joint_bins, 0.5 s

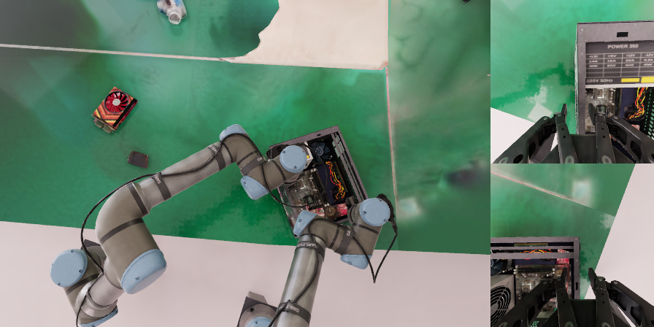R joints -94 -90 -117 -58 86 49, 459 -520 155, 8 -10 -99, -81 -59 0, 48. L joints -129 -129 -62 -80 89 -75, 501 -245 153, 0 0 -100, 59 -81 0, 48. Camera 208 -202 1396, 25 8 -96, 32 -95 0

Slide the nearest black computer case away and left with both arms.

128 127 127 130 128 128 128 128 128 126 130 128 128 129
